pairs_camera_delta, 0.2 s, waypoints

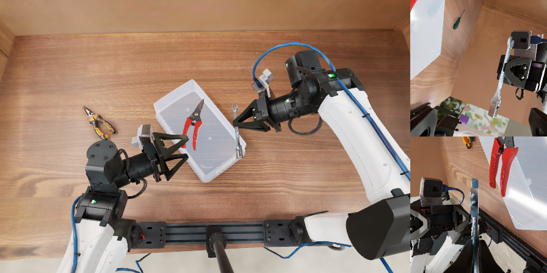R 82 -34 584, -84 26 47, 54 31 78, 5. L -55 31 583, 88 -36 33, 5 -61 -79, 77. Camera 788, 0 -31 -95

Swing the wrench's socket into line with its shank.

R: position x=-4 y=-4 z=+19 rotation rx=+1.2 ry=+9.7 rz=-2.7 grip=-5 | L: position x=-24 y=-13 z=-5 rotation rx=+3.8 ry=-5.0 rz=+4.4 grip=+1
